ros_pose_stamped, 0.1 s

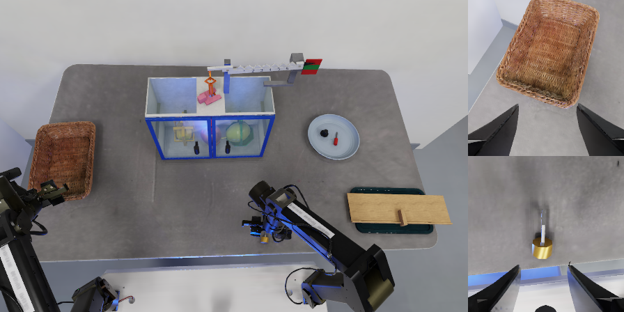R 166 -173 72, -15 1 -99, -12 -99 1, 43. L 254 435 251, 57 26 -78, 42 -91 0, 53. Camera 7 -18 1002, 42 -6 -91, -3 -100 5
right_pose: {position: {x: 0.1662, y: -0.1726, z: 0.0723}, orientation: {x: -0.995, y: 0.062, z: 0.074, w: 0.000}}
right_gripper: {position: 0.0432}
left_pose: {position: {x: 0.2536, y: 0.4347, z: 0.2506}, orientation: {x: -0.920, y: -0.205, z: -0.326, w: 0.070}}
left_gripper: {position: 0.0528}

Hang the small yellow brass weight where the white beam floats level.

right_pose: {position: {x: 0.1634, y: -0.1743, z: 0.0720}, orientation: {x: -0.995, y: 0.062, z: 0.075, w: -0.004}}
right_gripper: {position: 0.0440}
left_pose: {position: {x: 0.2536, y: 0.4347, z: 0.2505}, orientation: {x: -0.920, y: -0.205, z: -0.326, w: 0.071}}
left_gripper: {position: 0.0527}
